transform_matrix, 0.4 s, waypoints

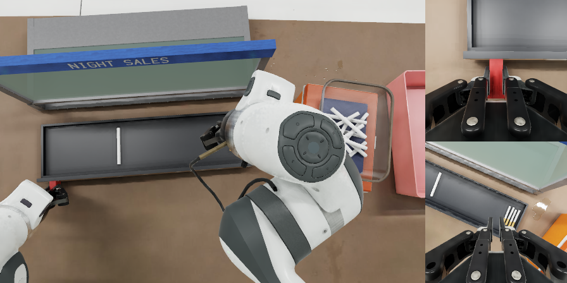R 577 -19 241, 26 20 -94, 47 -88 -5, 13. L 449 401 44, 34 3 -94, 8 -100 0, 18. Camera 446 18 877, 15 -2 -99, 0 -100 2
right matrix: 0.843 0.469 0.263 0.577 0.430 -0.881 0.196 -0.019 0.324 -0.052 -0.945 0.241; gripper: 0.013
left matrix: 0.937 0.080 0.340 0.449 0.076 -0.997 0.027 0.401 0.341 0.001 -0.940 0.044; gripper: 0.018

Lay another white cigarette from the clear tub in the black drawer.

right matrix: 0.708 0.664 0.238 0.591 0.616 -0.747 0.251 -0.188 0.345 -0.031 -0.938 0.273; gripper: 0.019
left gripper: 0.000
